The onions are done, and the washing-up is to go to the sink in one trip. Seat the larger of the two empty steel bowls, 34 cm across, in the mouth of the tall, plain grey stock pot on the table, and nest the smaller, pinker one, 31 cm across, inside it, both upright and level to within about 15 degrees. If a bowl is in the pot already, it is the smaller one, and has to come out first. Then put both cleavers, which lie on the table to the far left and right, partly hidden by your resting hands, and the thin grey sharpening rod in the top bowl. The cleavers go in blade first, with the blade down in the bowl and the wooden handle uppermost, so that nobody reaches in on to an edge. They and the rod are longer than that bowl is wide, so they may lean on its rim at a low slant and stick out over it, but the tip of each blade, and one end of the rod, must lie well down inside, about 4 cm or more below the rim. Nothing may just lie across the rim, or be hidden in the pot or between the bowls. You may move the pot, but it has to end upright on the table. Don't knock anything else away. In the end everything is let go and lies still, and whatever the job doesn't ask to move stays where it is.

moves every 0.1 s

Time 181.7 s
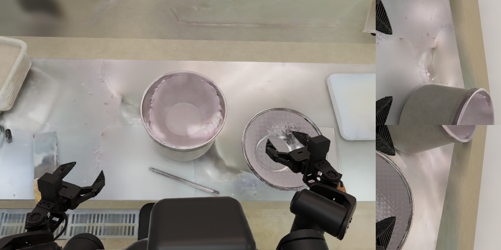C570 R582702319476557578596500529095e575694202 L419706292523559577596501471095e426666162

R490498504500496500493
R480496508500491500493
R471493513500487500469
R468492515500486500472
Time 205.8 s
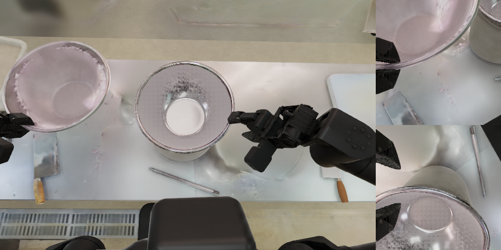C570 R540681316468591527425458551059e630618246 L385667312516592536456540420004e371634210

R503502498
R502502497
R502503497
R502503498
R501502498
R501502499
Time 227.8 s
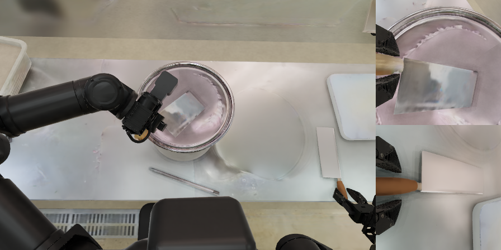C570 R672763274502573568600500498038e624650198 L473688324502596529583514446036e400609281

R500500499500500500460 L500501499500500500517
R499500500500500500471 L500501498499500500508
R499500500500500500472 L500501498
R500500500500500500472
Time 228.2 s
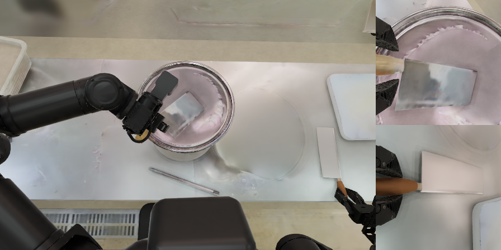C570 R672763274502573568600500498029e624649198 L473688324502596529583514446049e400609281

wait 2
R493494502498503502490
R485488503495506504490
R478480505494507508490
R474478505493508511490
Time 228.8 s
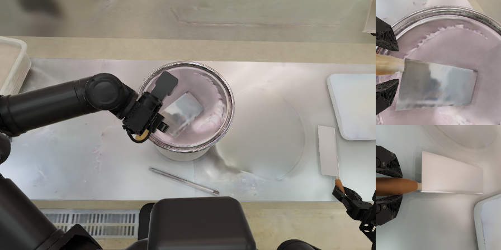C570 R666757275502577564599508487029e627639197 L473688324502596528583514446049e400609281

R476479506494509514490
R479480507496509516490
R483481507498509516490
R485480509499509516490
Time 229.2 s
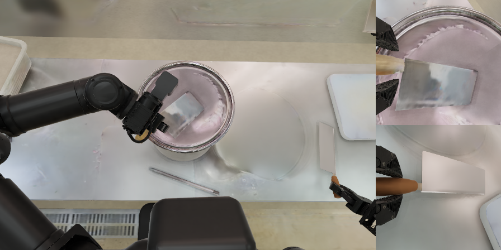C570 R657750278492580559592529473029e628632196 L473688324502596528583514446049e400609282

R487481510500510516490
R488481512500511516490
R489482512501511516490
R490482512501510515490
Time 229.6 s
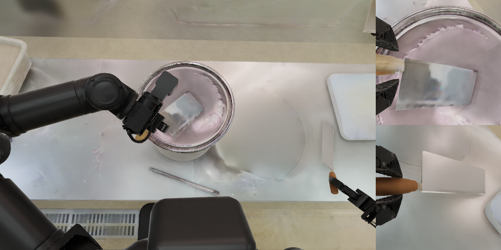C570 R651744281482578560577549459029e629630196 L473688324502596528583514446049e400609282

R492483512502511515490
R493484513503511515490
R494485513503511515490
R495486513503511515490
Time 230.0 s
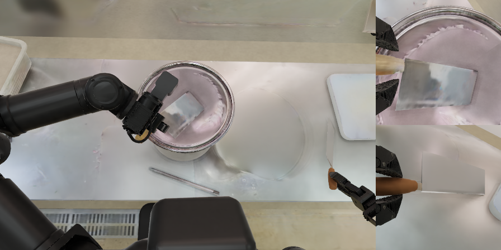C570 R648738285475572565557565450029e629631197 L473688324502596528583514446049e400609282

R495487513504511515490
R495488512505511515490
R496489511505511515490
R497489511506511515490
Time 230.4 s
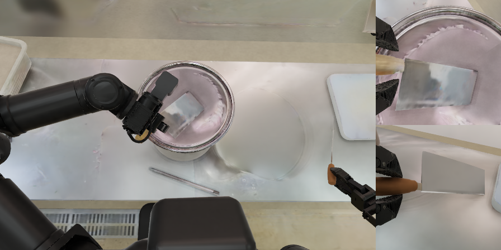C570 R645733289472562573532578447029e629633198 L473688324502596528583514446049e400609282

R497491509506510515490
R498492508507510515490
R499493508507510514490
R499494507507510514490
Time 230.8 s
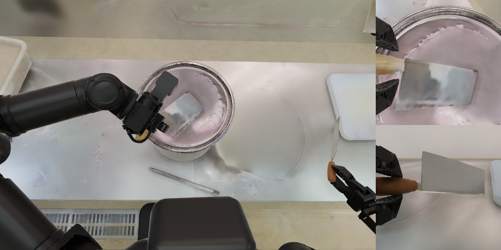C570 R644730292471548583507587451029e629636200 L473688324502596528583514446049e400609281

R500495506508510514490
R500496504509510514490
R500491505509508513490 L499489498
R499485505508507512490 L499478496
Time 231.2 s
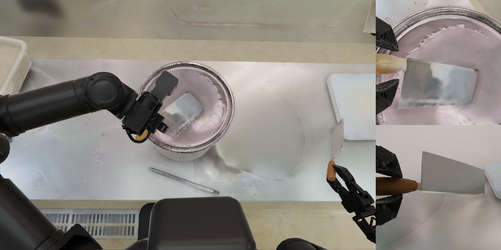C570 R643728292474534590484591461029e628640200 L473686323502596527583514446049e400608281

R489469508505505506490 L493469496501500500511e495478488
R480456508503502502490 L487466496502500500511e490477484
R466451505 L473464495502500500526
R462457502 L464464493501500500521
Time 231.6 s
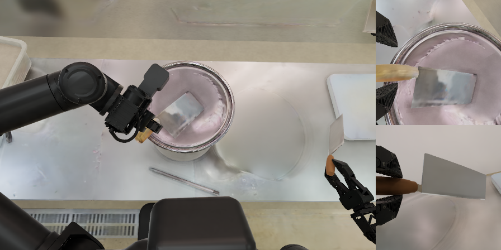C570 R633714295475531591480591463029e625634189 L466673320502596528582514445066e395600274

R457458503 L459463493501499500533
R457457505 L460462493501499500524e480482466
R475471503 L476477498501499499516e489485477
R493486501 L491490502502499500507
